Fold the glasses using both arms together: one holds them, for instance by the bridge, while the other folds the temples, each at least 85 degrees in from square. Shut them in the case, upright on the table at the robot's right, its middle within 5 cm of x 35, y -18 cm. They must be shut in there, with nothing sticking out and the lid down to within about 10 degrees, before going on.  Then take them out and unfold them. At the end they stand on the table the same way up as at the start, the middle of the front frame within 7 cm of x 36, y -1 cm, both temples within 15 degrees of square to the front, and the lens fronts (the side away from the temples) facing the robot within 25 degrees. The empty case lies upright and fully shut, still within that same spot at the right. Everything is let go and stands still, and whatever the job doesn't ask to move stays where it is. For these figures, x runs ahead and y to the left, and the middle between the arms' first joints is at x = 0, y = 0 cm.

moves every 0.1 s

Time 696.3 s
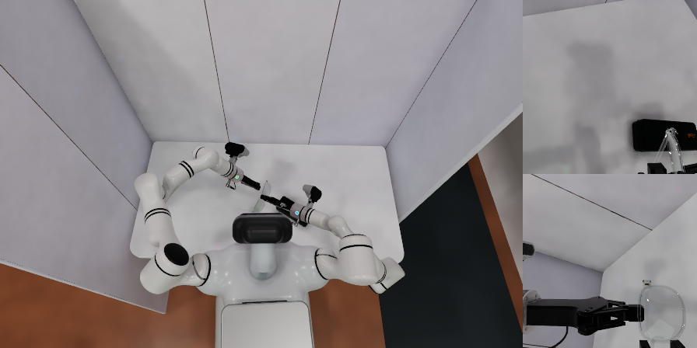C562 R498799384422538550548587508026e588753297 L495798395553585504575457449000e417717351

R499499500 L495504508
L497503506
L499502504
L497495500
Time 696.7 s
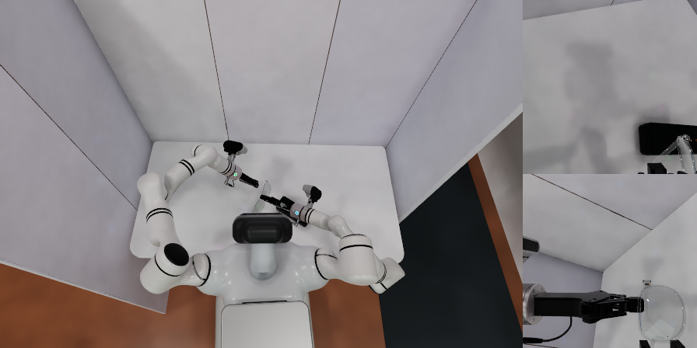C562 R498798384422538550548587508026e588753297 L494799397553585504575456450000e418718351

L494489497
L496490495499500499500
R502502500 L498495495498500498500
R502502500 L500498494498500498500
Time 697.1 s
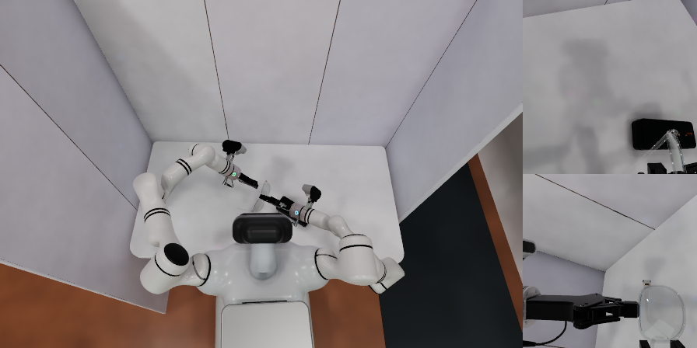C562 R498798384421537549547588509026e588753297 L493796395554584502573454450000e416717351

R501502500 L500498495499500498500
R501502500 L501498494499501497500
L501497496499500497500
L500498497
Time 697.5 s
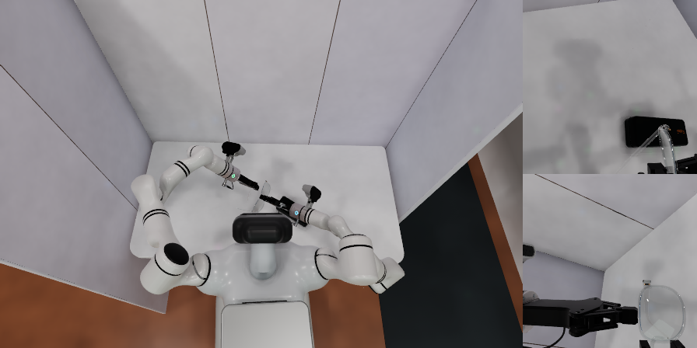C562 R498798384422537549547588509026e588753297 L494795393557582501571451449000e415718350

L499499498
L498499501
L498500502
L498500502
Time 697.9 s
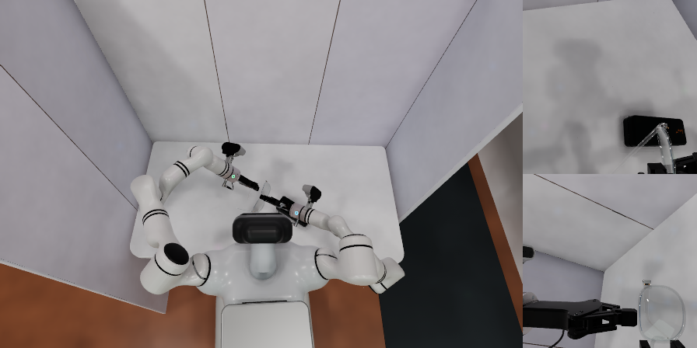C562 R498798384422538550547588508026e588753297 L494795392557582501571451450000e415718350

L498499501
hold
hold
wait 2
L504508500
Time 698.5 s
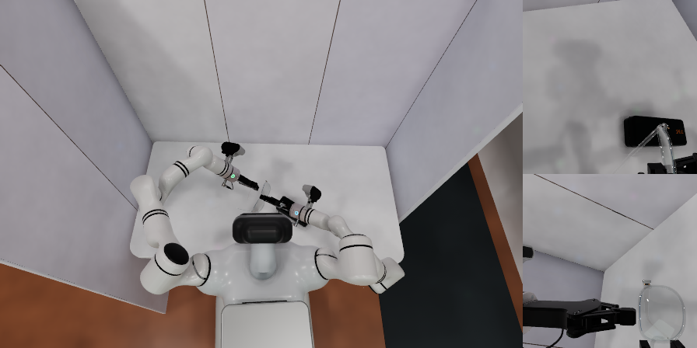C562 R498798384422538550547588509026e588753297 L494795393557582501571451450000e415718350

L509515499
L506513503
L500506510
L498502516
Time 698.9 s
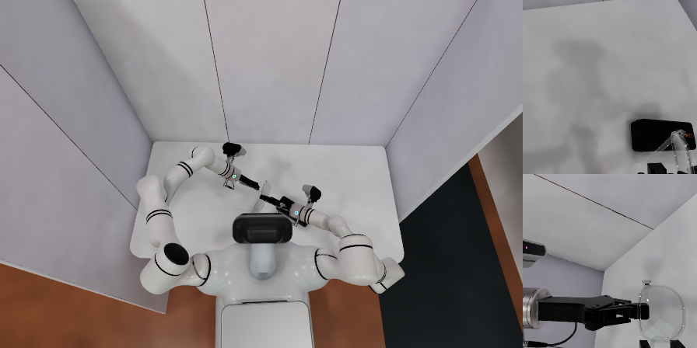C562 R498798384422538550547588509026e588753297 L494800396557582501572451450000e419720351

L499502517
L500501515
L502500513
L504499508
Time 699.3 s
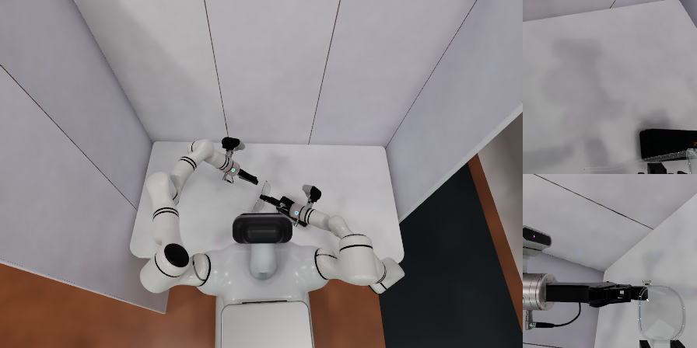C562 R498798384422538550547588509026e588753297 L493800402557582501572451450000e425719353

L504499504
L497491499
L490483496
L487487483502502497514
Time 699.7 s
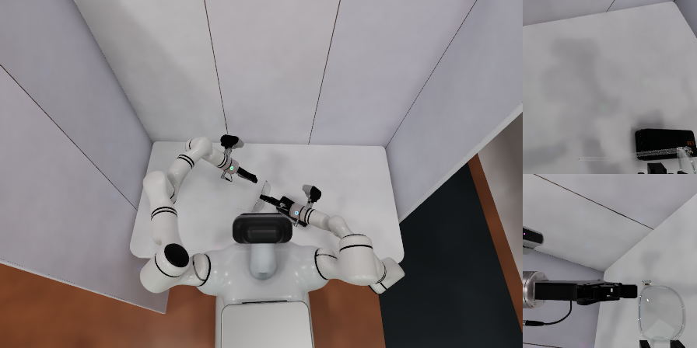C562 R498798384422538550547588509026e588753297 L492796401558581501570450449001e422718352

L488494471504504495509
L490500477503502497507
L491499480504502497507
L494497476505503495507
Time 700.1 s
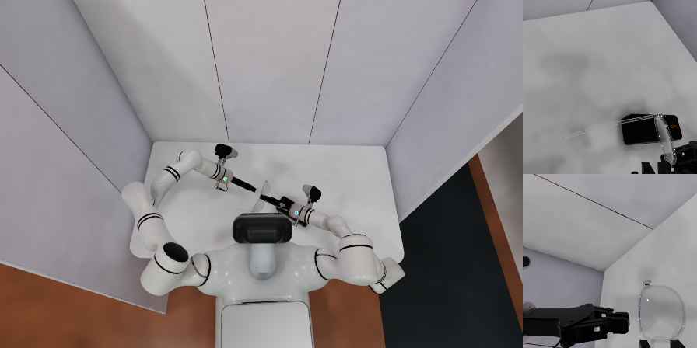C562 R498798384422538550547588509026e588753297 L490794390563577502564449442013e408721345

L492499477504502496505
L495500489
L497499491502501498508
L497498489502501498508
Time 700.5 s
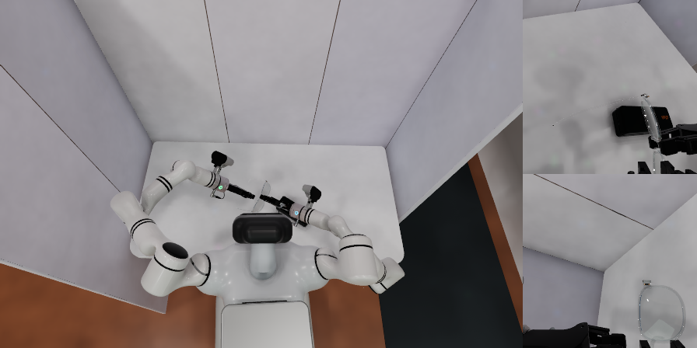C562 R498798384422538550547588509026e588753297 L488794383566575504561449439021e401723338

L496500488502501498506
L497499492e493507488
L498500493501500499500
L500499493
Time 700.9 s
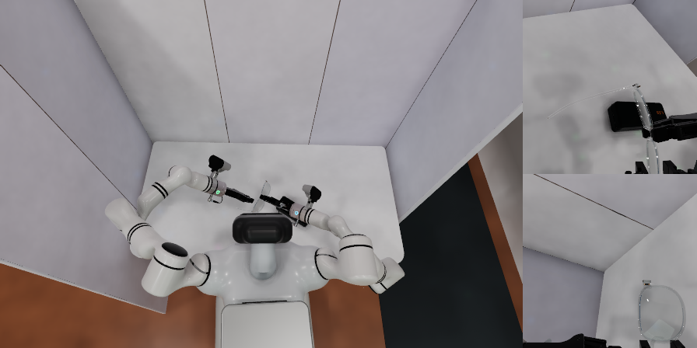C562 R498798384422538550547588509026e588753297 L487793380568573505559449437024e398725334

L499500493501501499500
L498500495
L498500495501500499500
L499499497
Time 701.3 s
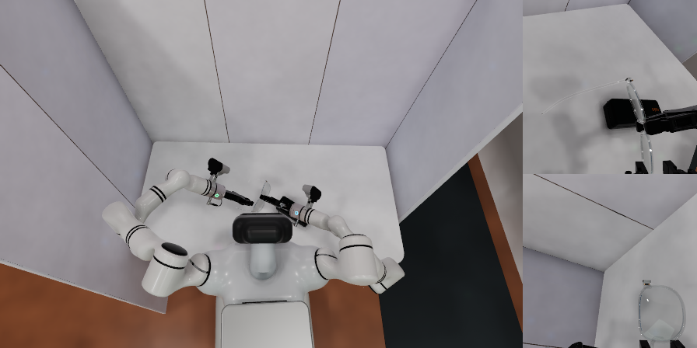C562 R498798384422538550547588509026e588753297 L487793377569572505558449436024e396725331

hold
hold
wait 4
L503505496506495493500
L506510491511491486500
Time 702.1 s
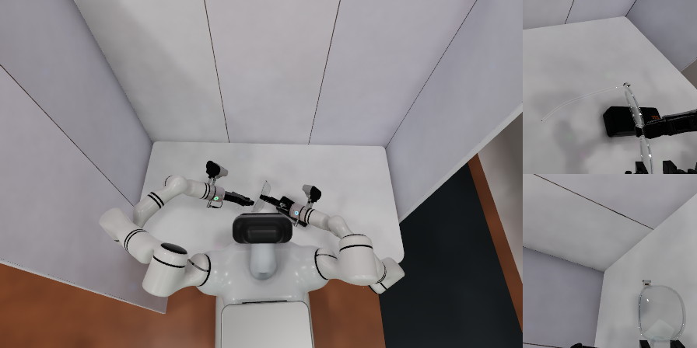C562 R498798384422538550547588509026e588753297 L488794377573567513557450434024e395729326

L507515489507491489500
L510512496504493492500
L514509500502498496500
L514511501
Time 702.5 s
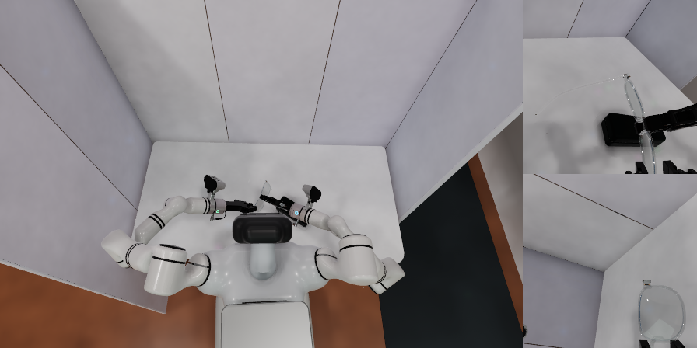C562 R498798384422538550547588509026e588753297 L491799375578559522557449436024e395738314

L510504502500500500476
L504501499500500500476
L501500499500501500487
hold
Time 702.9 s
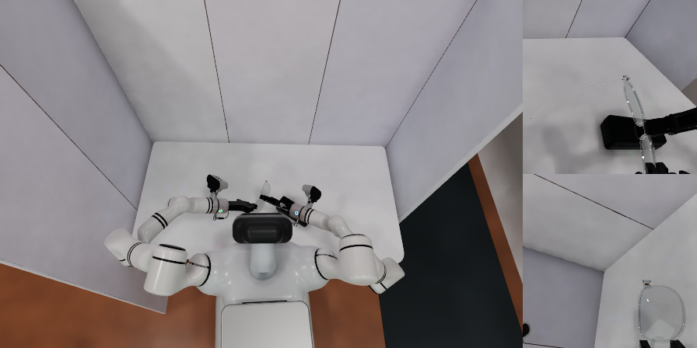C562 R498798384422538550547588508026e588753297 L493799376578559522557449436004e397739315

hold
hold
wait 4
R500500501500500500520
R500500501500500500520
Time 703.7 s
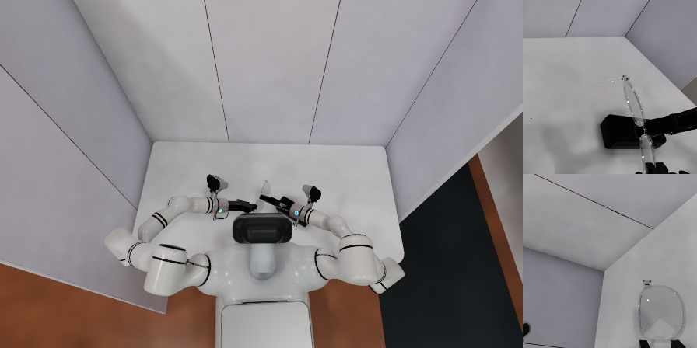C562 R498798384422538549547588508034e588753297 L493800375578559522557449436004e397738315

R500500501500500500517
R501500501
hold
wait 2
R516492490
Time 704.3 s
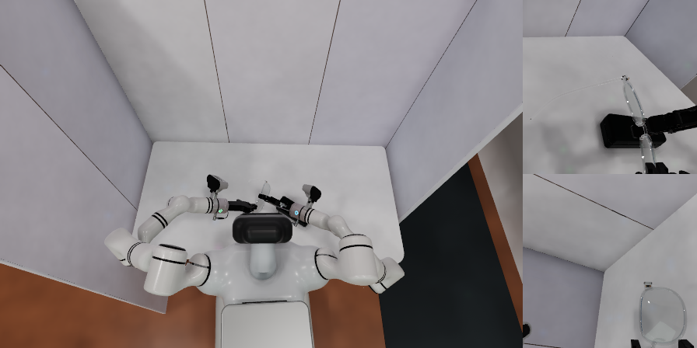C562 R499797384422537550547588509044e589753296 L493800375578559521557449436004e397738315

R531485479
R541483473
R543482470
R545482470 L495509504505509508497
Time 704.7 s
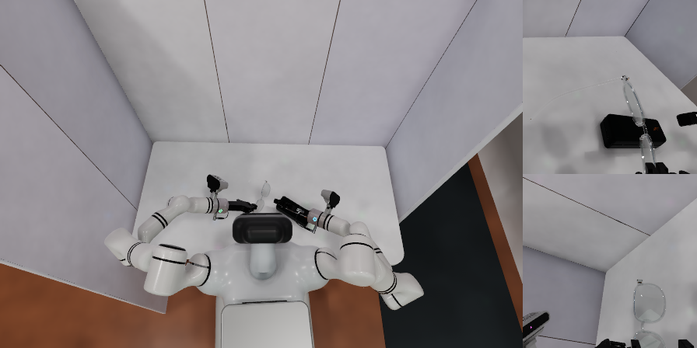C562 R515789374422537550548587510044e596745283 L493800375577560520556451434004e397738317

R544482469 L489519508510518517497
R543480469 L485522511512523520497
R542480468 L484522510511525519497
R524489480 L485521510509525518497
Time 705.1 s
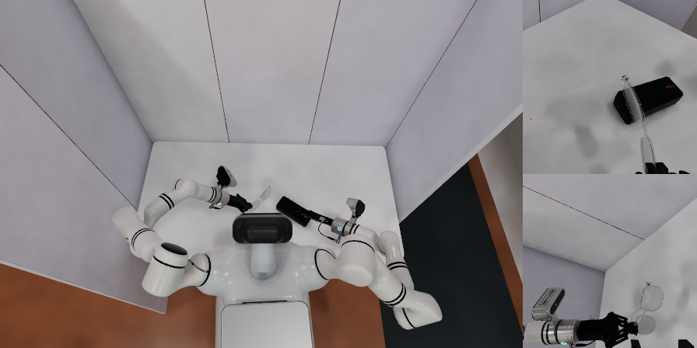C562 R532782363422538550548587509044e599735271 L487809380563577508540477411004e402732332

R506497492 L486521510507526517497
R499499498 L488520509506526515497
L489518508505524514497
L491515506503521511497
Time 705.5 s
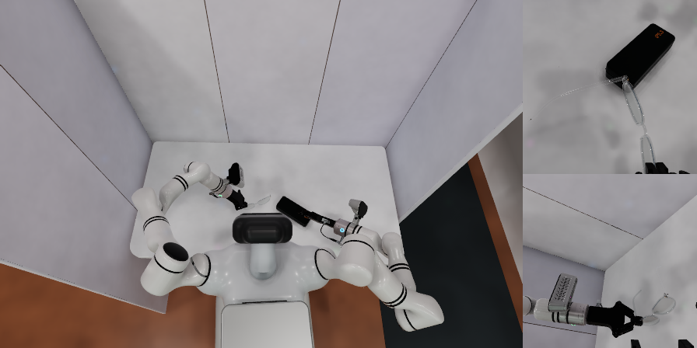C562 R533781362422538550548587509044e599734269 L481817383546589495508491401004e415727345

L492513506501518509497
L493512504500514507497
L496512503500512506497
L497512501500507504497
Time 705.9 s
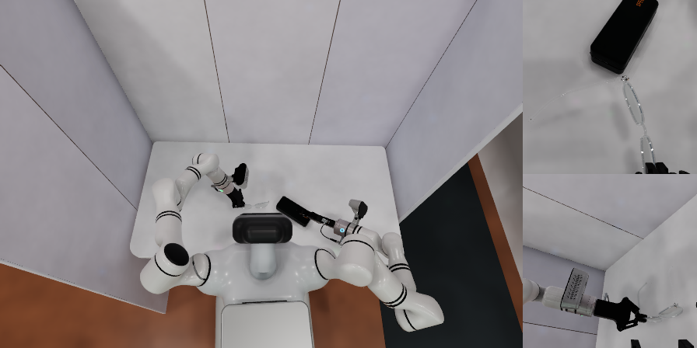C562 R533781362422538550548588508044e599734269 L478823386535593488489492401004e428726351

L500511499500503502497
L499512499
L499512500
L500507500500499500521
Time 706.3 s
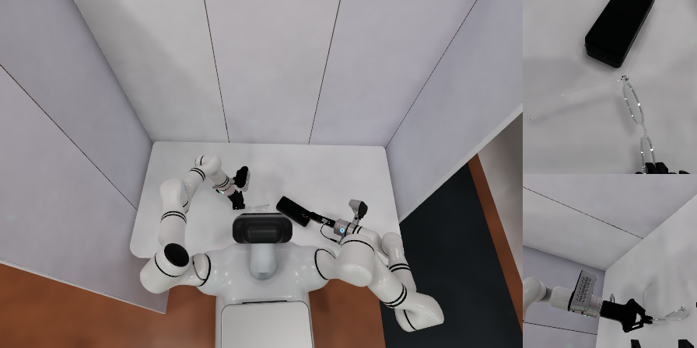C562 R533781362422538550548588508044e599734269 L478827385534593488487492401006e432727351

L501502500500499500521
L499501499499500500516
L498501499
hold
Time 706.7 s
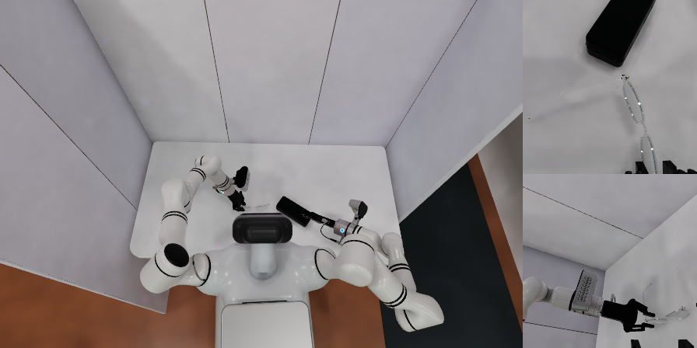C562 R533781362422538550548588508044e599734269 L478827385534593487487491401024e433728351

hold
hold
hold
hold
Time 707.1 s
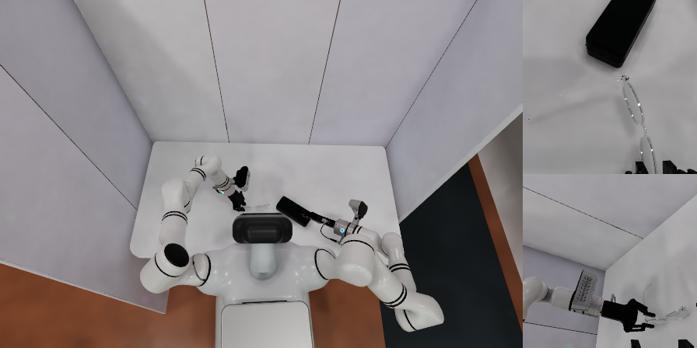C562 R533781362422538550548588508044e599734269 L478827385534593487487491401024e433727351

hold
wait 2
L497491502
L494482503
L487472505
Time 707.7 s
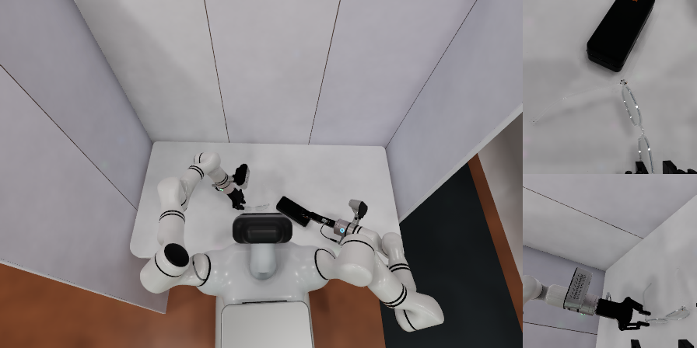C562 R533781362422538550548588508044e599734269 L477822386535593487486491401024e430725352

L483467505
L481461507
L482458507
L482457508
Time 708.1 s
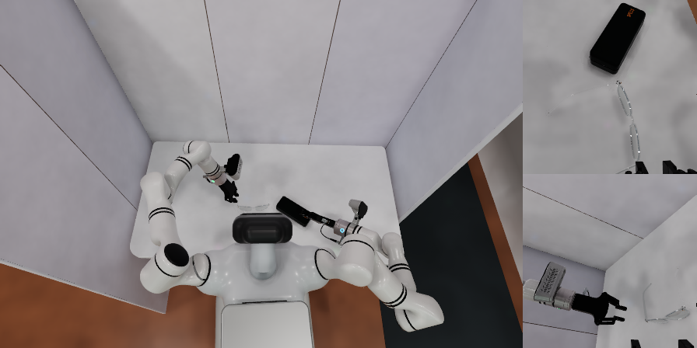C562 R533781362422538550548588508044e599734269 L470806388534593487487491401024e421717352

L482456508
L490474505
L496492503
hold
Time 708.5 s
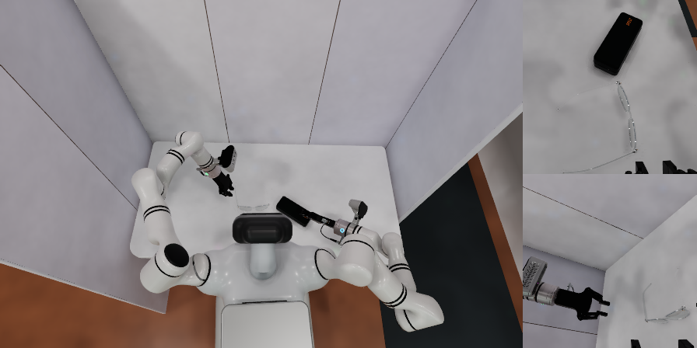C562 R533781362422538550548588508044e599734269 L467797390534593487487491401024e417712353

hold
hold
hold
hold
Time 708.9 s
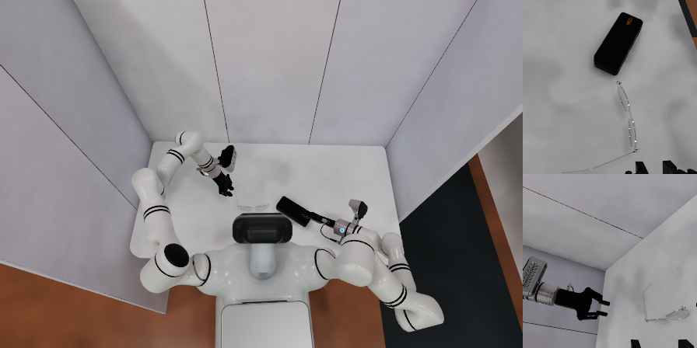C562 R533781362422538550548588508044e599734269 L467797390534593487487491401024e417712353

hold
hold
hold
hold
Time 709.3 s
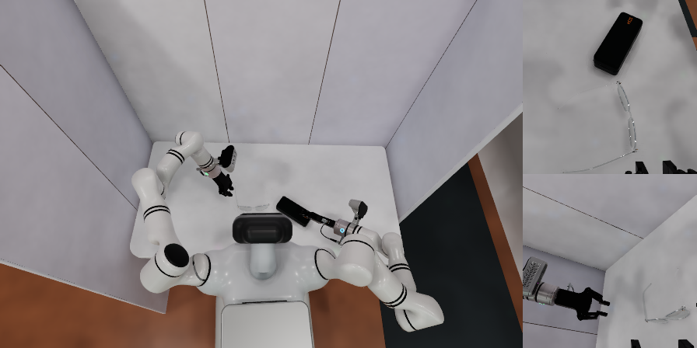C562 R533781362422538550548588508044e599734269 L467797390534593487487491401024e417712353

hold
hold
hold
hold
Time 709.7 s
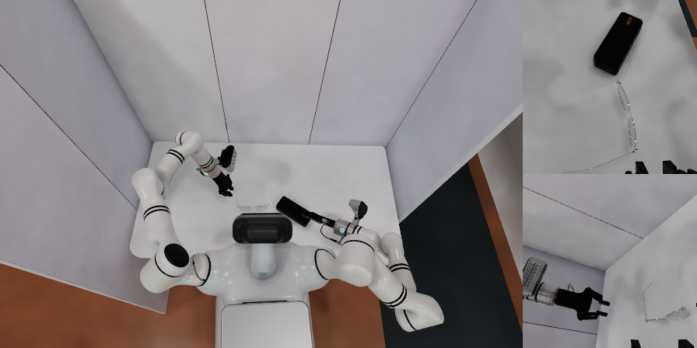C562 R533781362422538550548588508044e599734269 L467797390534593487487491401024e417712353

done
